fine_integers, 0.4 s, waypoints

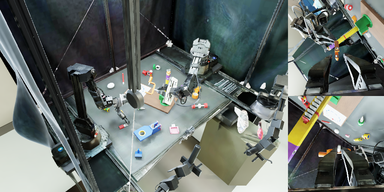R -69 22 181, 83 6 -55, -40 76 -52, 6. L -14 126 170, -45 -89 2, 51 -28 -81, 28. Camera -682 661 1017, 54 -46 -71, -66 -75 0
-6883,2158,18145,-7853,20308,-3476,641,-1399,12599,17011,10976,18188,-21618,2833

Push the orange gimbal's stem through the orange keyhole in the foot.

-6880,2199,18090,-7840,20329,-3487,0,-3082,10231,16951,11013,18162,-21651,2496
